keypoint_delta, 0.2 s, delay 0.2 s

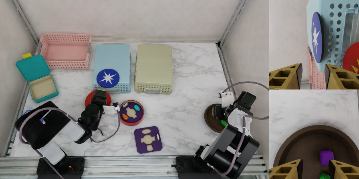R 434 901 416, 8 86 50, 100 -10 2, 35. L -139 857 487, 17 20 96, -4 98 -20, 30. Camera 969, 1 86 51, 100 -1 0

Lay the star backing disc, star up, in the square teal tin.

R500500500505500500496500500 L499515529503507497505499500
